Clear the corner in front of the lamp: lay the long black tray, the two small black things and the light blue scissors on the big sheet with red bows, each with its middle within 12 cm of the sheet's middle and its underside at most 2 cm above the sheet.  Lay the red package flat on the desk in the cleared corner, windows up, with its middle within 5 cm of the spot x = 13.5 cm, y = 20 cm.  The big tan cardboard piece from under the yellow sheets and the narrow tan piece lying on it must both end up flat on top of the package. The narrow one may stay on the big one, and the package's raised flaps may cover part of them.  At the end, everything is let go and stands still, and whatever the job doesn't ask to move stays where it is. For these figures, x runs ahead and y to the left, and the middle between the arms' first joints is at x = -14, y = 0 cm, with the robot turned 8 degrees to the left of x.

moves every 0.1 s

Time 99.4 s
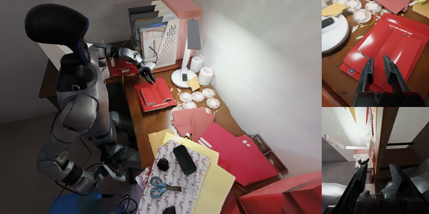C553 R461658307566509575490599497047e413614280 L490646404558569457441499419019e418599418

L505493502
L504494502
L504494501
L503495501
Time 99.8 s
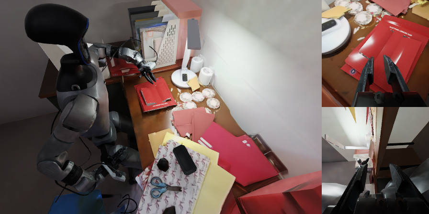C553 R461658307566509575490599497047e413614280 L491645404559568457441500419019e418599418

L502497501
hold
hold
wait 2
L502496486
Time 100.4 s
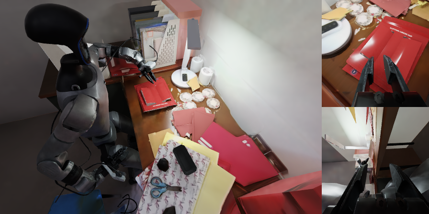C553 R461658307566509575490599497047e413614280 L491644404560567457441500419019e419599418

L505493472
L505491463
L504494460500504501500
L503498457500507502500
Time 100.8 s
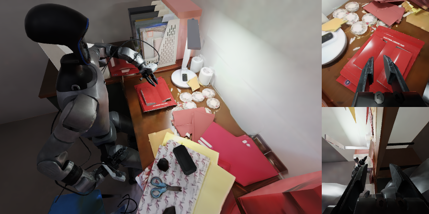C553 R461658307566509575490599497047e413614280 L494640394560567457441502420019e421599418

L502501458500508503500
L500504458500509503500
L500505458501511503500
L501505459501511503500
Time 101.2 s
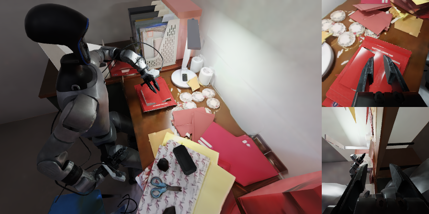C553 R461658307566509575490599497047e413614280 L496639378554567449431501428019e429603417

L501506460502511503500
L501507460502511503500
L501506461502511502500
L502507462502511502500
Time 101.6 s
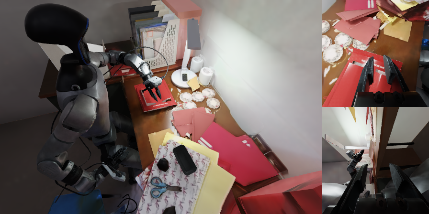C553 R461658307566509575490599497047e413614280 L498639363546568443422500438019e439606413

L503508462503511502500
L503507463503511502500
L503510463503511501500
L504512464502510501500
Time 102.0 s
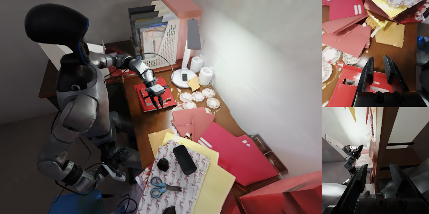C553 R461658307566509575490599497047e413614280 L500640351538569439415500447019e448608407

L505513466502510501500
L504509477502507500500
L503509481502506500500
L502508481501505499500
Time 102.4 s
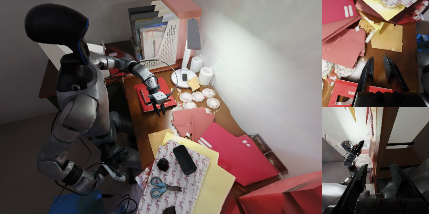C553 R461658307566509575490599497047e413614280 L502643343532570437411499454019e454609401

L503507480501506499500
L503506484501505499500
L502505486501505499500
L501504487501504499500
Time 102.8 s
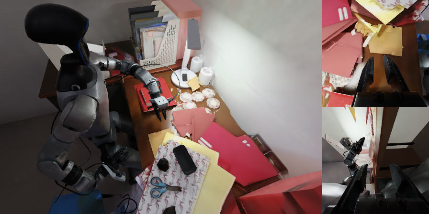C553 R461658307566509575490599497047e413614280 L503646338529570435409499458019e457610397

L500503487501504499500
L500503487501504499500
L500503487500504499500
L500502489500504498500
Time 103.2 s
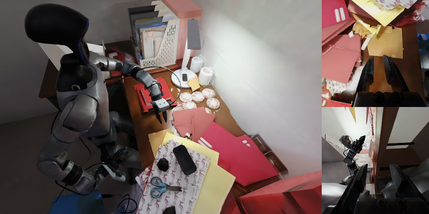C553 R461658307566509575490599497047e413614280 L504647335528571435409499460019e458610395

L500501491500503498500
L499500493501503499500
L498499494501503499500
L498499494501503499500
